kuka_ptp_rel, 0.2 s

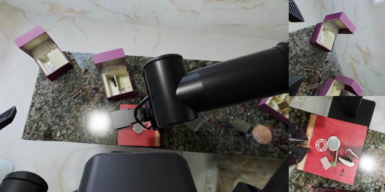R joints 56 -158 -76 -133 -98 69 10, 247 -44 80, -1 0 -100, 96 30 -1, 14. L joints 26 25 74 -152 9 73 -86, 271 432 184, 75 -33 -58, -41 -91 -2, 103. Camera 143 -13 742, 29 2 -96, 7 -100 0

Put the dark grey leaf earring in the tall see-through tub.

R: PTP_REL {A1 -1.60, A2 0.51, A3 -0.58, A4 -0.75, A5 1.92, A6 -0.43, A7 3.69}
R: GRIP(0.0)
